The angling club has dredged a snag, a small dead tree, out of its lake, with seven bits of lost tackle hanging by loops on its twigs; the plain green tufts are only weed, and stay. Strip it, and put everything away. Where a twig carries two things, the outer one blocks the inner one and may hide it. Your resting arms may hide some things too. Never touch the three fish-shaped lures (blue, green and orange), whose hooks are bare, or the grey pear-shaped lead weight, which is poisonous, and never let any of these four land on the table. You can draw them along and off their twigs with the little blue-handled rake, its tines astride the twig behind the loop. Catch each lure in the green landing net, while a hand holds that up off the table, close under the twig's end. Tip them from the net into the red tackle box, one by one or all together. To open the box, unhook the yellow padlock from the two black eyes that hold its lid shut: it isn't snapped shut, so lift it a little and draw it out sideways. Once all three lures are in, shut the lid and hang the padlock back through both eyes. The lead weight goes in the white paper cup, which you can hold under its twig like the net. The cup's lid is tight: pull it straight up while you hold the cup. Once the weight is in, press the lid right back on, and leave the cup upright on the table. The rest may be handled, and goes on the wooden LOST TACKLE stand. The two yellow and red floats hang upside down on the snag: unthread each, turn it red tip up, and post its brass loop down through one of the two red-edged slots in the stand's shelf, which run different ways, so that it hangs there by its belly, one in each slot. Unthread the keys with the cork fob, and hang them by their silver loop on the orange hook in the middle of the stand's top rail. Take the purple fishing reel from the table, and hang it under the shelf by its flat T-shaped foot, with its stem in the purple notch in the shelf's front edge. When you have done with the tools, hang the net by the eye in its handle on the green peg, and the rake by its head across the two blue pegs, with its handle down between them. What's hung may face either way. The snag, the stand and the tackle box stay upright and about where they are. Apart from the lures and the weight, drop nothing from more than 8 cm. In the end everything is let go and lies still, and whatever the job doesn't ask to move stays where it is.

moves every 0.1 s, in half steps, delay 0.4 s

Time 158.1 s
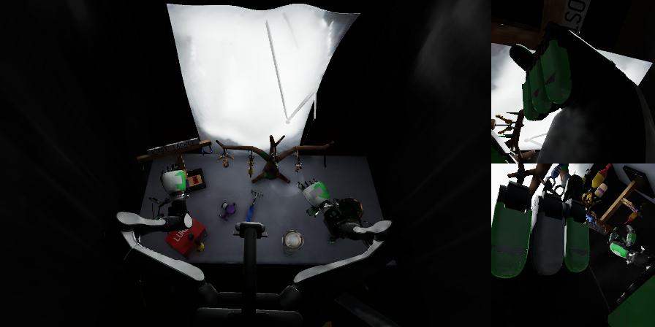C556 R564779391439577520532546417095 L420768413498567574488426567039

L558522501495514534500
L562524503495512534500
L564526505496512535500
L566528508498514534500
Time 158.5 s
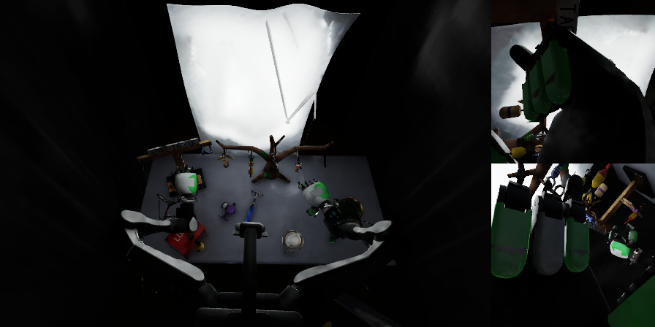C556 R564779391439577520532546417095 L429769413486566574513428568039

L567532509495514534500
L567532509496512535500
L570530513496510535500
L570528517498510534500
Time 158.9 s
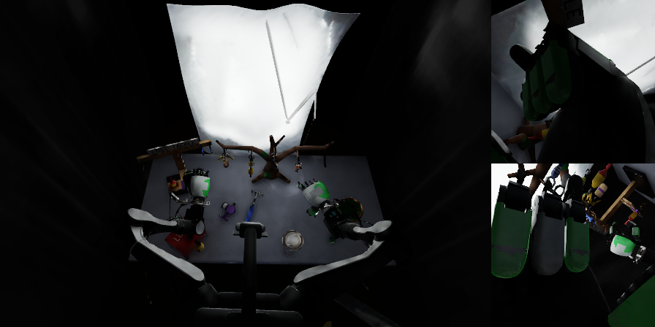C556 R564779391439577520532546417095 L439773414473562574536436567040

L572528519498510534500
L571524521499510536500
L572524523499510536500
L573518527499508536500
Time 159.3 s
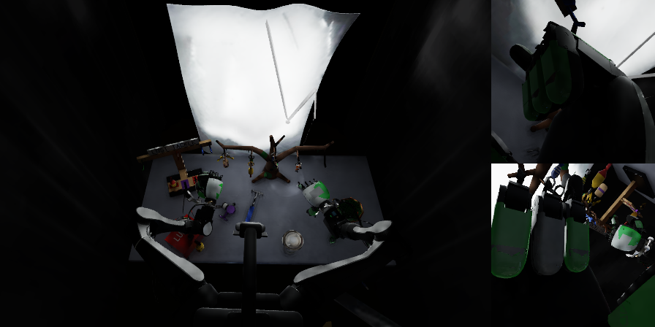C556 R564779391439577520532546417095 L449777416462554575556449565040

L573516530501508534500
L570510533501508532500
L558508531502506529500
L549504526501504522500
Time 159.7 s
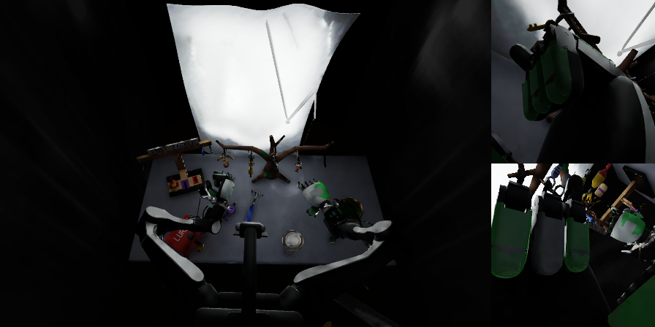C556 R564779391439577520532546417095 L461781420452542577571466562040

L536502525502502516500
L528502521502502513500
L520500520501502512500
L516500515500502510500
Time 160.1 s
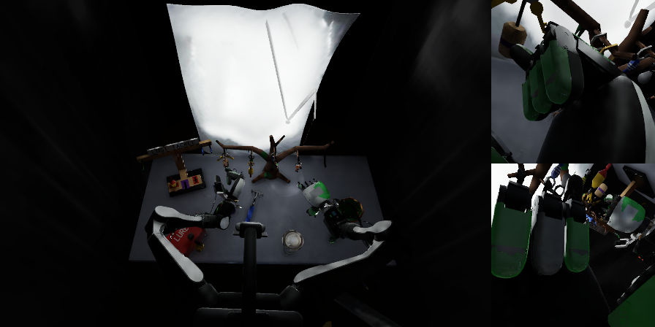C556 R564779391439577520532546417095 L472782426447529580579482559040

L514498515500500507500
L512498513502500506500
L512498513502500506500
L512498513500502507500
